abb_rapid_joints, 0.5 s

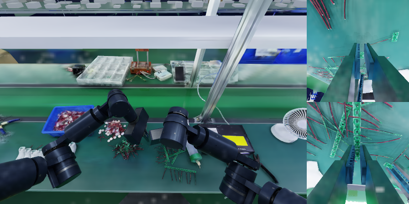R joints 140 -114 29 74 29 -107 58, 442 -44 44, 17 9 -98, -26 97 5, 7. L joints -125 -105 142 -80 -37 95 -140, 465 35 38, -10 -38 -92, 97 -24 -1, 7. Torso joints 504. Base. Head 0 46. Camera 151 2 652, 69 1 -72, 1 -100 -1
T_ROB_R: MoveAbsJ [140.5,-114.0,29.1,74.5,28.9,-107.3,58.2], vmax, fine, tool0;
T_ROB_R: g_MoveTo 7.5;
T_ROB_L: MoveAbsJ [-124.9,-105.3,142.2,-80.4,-36.8,95.4,-139.6], vmax, fine, tool0;
T_ROB_L: g_MoveTo 7.3;
Set_torso [504.1];
Set_base [0.0,0.0,0.0];
Set_head [0.0,46.0];

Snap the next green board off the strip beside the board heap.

T_ROB_R: MoveAbsJ [139.0,-118.8,26.6,66.1,24.3,-107.0,77.9], vmax, fine, tool0;
T_ROB_R: g_MoveTo 0.0;
T_ROB_L: MoveAbsJ [-125.1,-108.0,145.0,-76.3,-31.2,97.8,-140.7], vmax, fine, tool0;
T_ROB_L: g_MoveTo 0.0;
